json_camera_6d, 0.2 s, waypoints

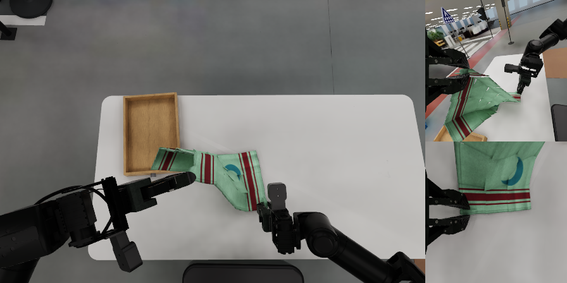R 184 219 1057, -3 -12 99, 100 -8 2, 12. L -51 79 697, 72 -19 67, -64 19 74, 12. Camera 1099, 0 -26 -97
{"right": {"position": [0.184, 0.219, 1.057], "rotation": [-0.080, -0.990, -0.118, 0.996, -0.083, 0.018], "gripper": 0.012}, "left": {"position": [-0.051, 0.079, 0.697], "rotation": [0.268, 0.963, -0.011, -0.643, 0.188, 0.742], "gripper": 0.012}}

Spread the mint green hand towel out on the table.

{"right": {"position": [0.209, 0.195, 1.029], "rotation": [-0.055, -0.993, -0.104, 0.996, -0.061, 0.060], "gripper": 0.000}, "left": {"position": [-0.048, 0.068, 0.707], "rotation": [0.247, 0.969, -0.006, -0.688, 0.180, 0.703], "gripper": 0.000}}
